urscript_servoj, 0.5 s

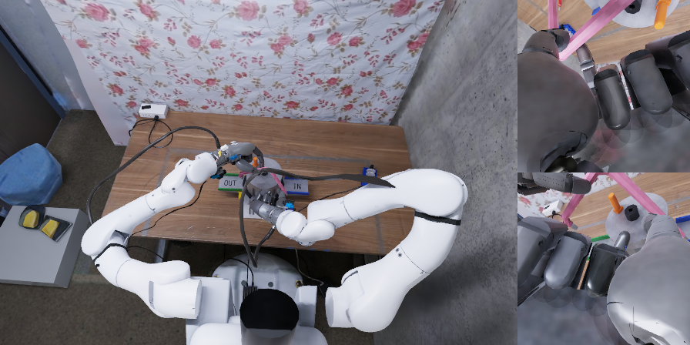R joints 93 -32 -137 -159 -57 4 40, 391 -27 325, 98 -12 -16, -2 -87 50, 22, tips -57 -147 228, -55 -177 229, -21 -142 134, -1 -145 130, 17 -145 120. L joints 18 63 27 -143 -20 45 -28, 458 20 358, -18 -47 -87, 98 -12 -14, 10, tips -72 157 213, -72 177 214, -35 150 115, -15 151 116, 7 157 113. Camera -93 26 1264, 51 0 -86, 5 -100 2
servoj([1.6311, -0.5506, -2.3876, -2.7832, -0.9883, 0.0751, 0.6998]) # right
rq_move(196) # right
set_thumb([-0.057, -0.147, 0.228]) # right
set_index([-0.055, -0.177, 0.229]) # right
set_middle([-0.021, -0.142, 0.134]) # right
set_ring([-0.001, -0.145, 0.130]) # right
set_little([0.017, -0.145, 0.120]) # right
servoj([0.3093, 1.1069, 0.4794, -2.4928, -0.3529, 0.7776, -0.4894]) # left
rq_move(228) # left
set_thumb([-0.072, 0.157, 0.213]) # left
set_index([-0.072, 0.177, 0.214]) # left
set_middle([-0.035, 0.150, 0.115]) # left
set_ring([-0.015, 0.151, 0.116]) # left
set_little([0.007, 0.157, 0.113]) # left

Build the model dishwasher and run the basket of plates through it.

servoj([1.7148, -0.8489, -2.5102, -2.7507, -0.8655, 0.1380, 0.4886]) # right
rq_move(187) # right
set_thumb([-0.057, -0.148, 0.228]) # right
set_index([-0.055, -0.176, 0.229]) # right
servoj([0.1808, 1.0463, 0.6858, -2.2894, -0.1217, 0.3547, -0.6641]) # left
rq_move(255) # left
